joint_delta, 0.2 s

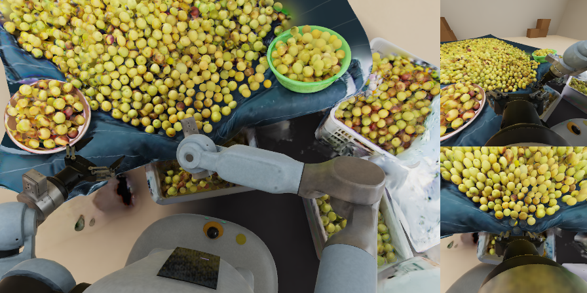R joints 0 77 -68 93 117 -26 65, 403 115 383, 29 17 -94, 49 -87 0, 39. L joints 108 -77 -72 -137 -16 34 42, 301 316 573, 78 -25 -58, -30 -95 0, 104. Camera 175 -23 1357, 24 5 -97, 21 -98 0

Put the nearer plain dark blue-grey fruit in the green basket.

R513507476488504516482501
